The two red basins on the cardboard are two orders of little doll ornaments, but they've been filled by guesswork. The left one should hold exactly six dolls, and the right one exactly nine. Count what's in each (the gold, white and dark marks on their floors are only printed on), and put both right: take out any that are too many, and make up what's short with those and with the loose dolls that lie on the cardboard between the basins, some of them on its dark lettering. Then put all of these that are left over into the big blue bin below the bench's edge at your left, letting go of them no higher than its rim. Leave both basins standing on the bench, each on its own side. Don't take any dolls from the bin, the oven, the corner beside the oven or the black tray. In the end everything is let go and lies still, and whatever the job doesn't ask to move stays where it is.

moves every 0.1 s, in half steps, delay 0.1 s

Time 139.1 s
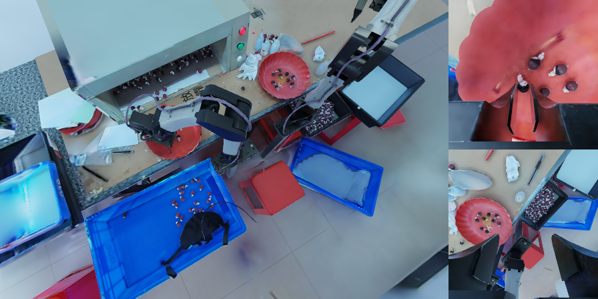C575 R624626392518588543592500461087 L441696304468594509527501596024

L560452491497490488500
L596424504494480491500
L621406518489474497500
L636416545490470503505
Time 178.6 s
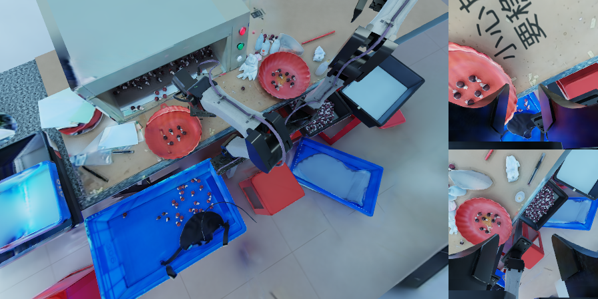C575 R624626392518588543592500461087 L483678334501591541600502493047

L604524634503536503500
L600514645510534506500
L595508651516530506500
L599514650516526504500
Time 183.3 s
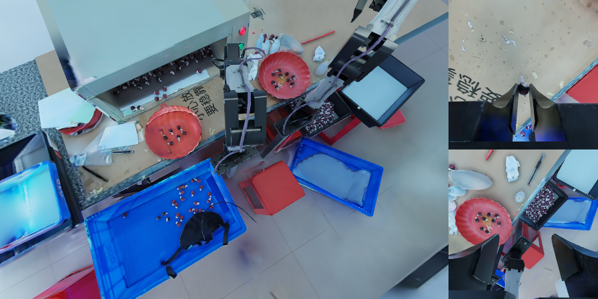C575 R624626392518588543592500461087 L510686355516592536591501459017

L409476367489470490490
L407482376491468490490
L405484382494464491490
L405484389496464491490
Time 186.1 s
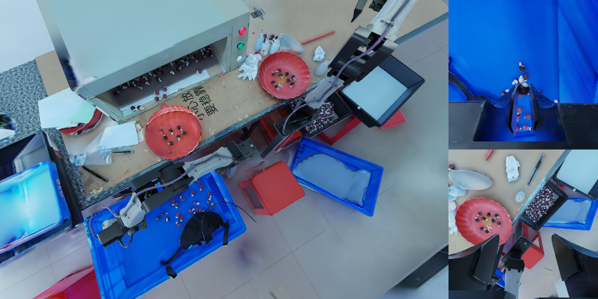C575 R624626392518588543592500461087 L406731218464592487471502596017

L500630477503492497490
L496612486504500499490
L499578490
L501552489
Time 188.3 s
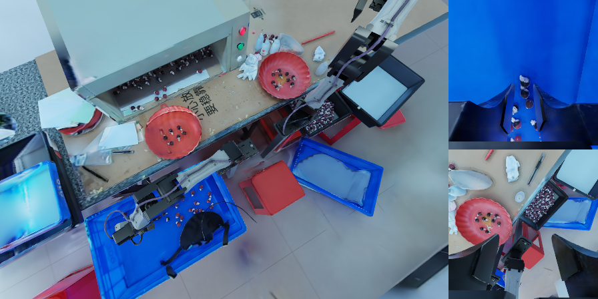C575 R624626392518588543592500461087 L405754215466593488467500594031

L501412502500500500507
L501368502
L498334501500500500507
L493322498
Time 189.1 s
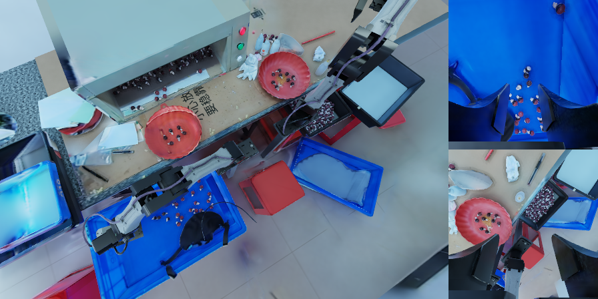C575 R624626392518588543592500461087 L403726213463592486467501594046

L513444511503500495500
L506448507
L503452503
L501452502
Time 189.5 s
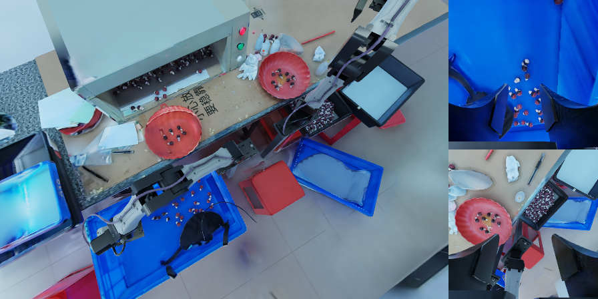C575 R624626392518588543592500461087 L405724215467594488467500594050

L501452502
L499452502
L498458501
L500474500
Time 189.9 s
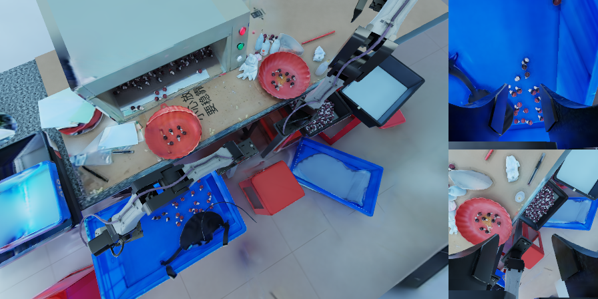C575 R624626392518588543592500461087 L405720215466593488467500594050

L505498503
L507512504
L507512504
L505512503
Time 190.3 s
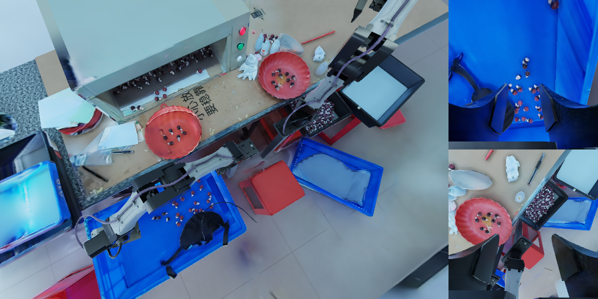C575 R624626392518588543592500461087 L405717215465593487467501594050

L504512501
L504512501
L504512501
L503510503
L502510501
L504510501
L504508499
L502508501
L500508500
L500506500
L502506499
L500506500
L500506500
L500506500
L502506499
L500506500
L499504498
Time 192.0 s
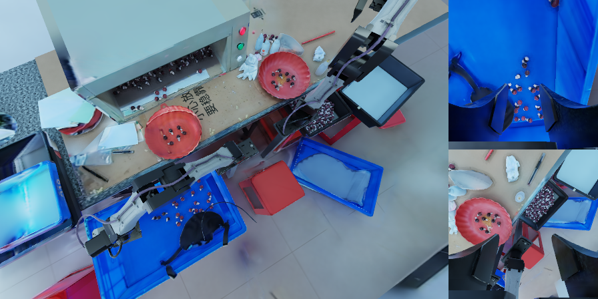C575 R624626392518588543592500461087 L405717215466593488467500594050

hold
hold
L498496499
L498496499
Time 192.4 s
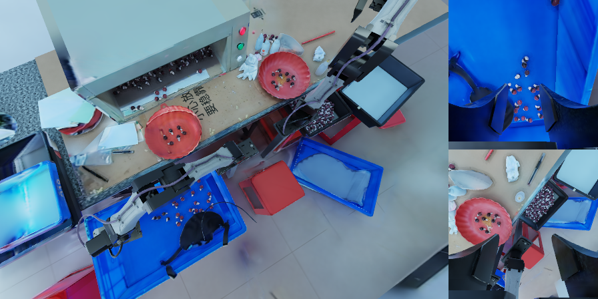C575 R624626392518588543592500461087 L405718215466593488467500594050

L498496499
L497496497
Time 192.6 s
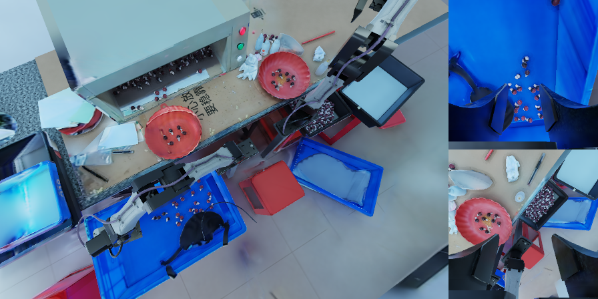C575 R624626392518588543592500461087 L406718215466593488467500594050

done
